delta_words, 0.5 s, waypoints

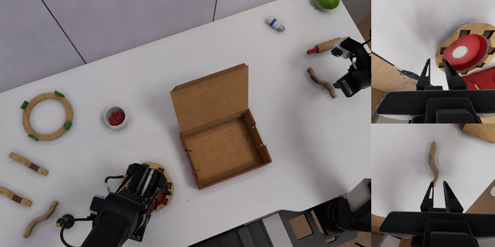R 417 791 324, -15 97 20, 81 0 59, 22. L -108 800 -18, -1 100 -1, 26 1 97, 29. Camera 843, 0 97 26, 100 0 0

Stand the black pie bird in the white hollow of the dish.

R right 0 open 1 L left 59 up 58 near 10 tipaway 6 cw 23 tipright 7 open 1
